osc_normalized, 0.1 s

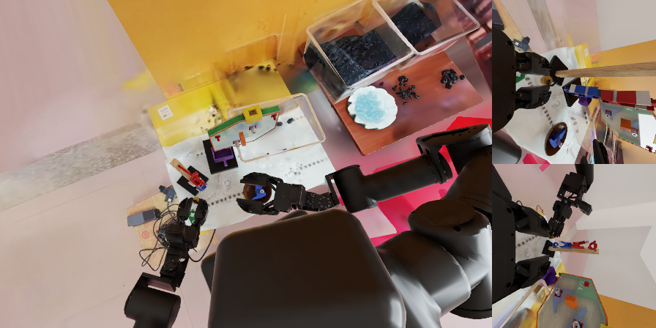R 268 -16 170, 60 75 -27, 79 -61 4, 49. L 321 137 60, 73 -48 -49, -54 -84 2, 24. Camera 158 26 900, 24 -13 -96, -45 -89 1

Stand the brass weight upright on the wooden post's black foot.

[0.000, 0.000, 0.000, 0.000, 0.000, 0.000, -0.17, 0.057, -0.011, -0.019, 0.019, 0.018, -0.027, 1.00]
